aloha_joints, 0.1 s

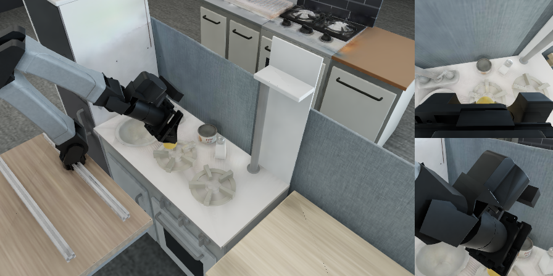R joints -25 67 23 -3 -10 -10, 255 -93 83, 69 -13 -72, -18 -98 0, 43. Camera -179 -695 796, 50 51 -70, 71 -70 0
[-0.429, 1.174, 0.406, -0.047, -0.173, -0.183, 0.58]

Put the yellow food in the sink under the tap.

[-0.295, 1.107, 0.359, -0.072, -0.178, -0.182, 0.38]
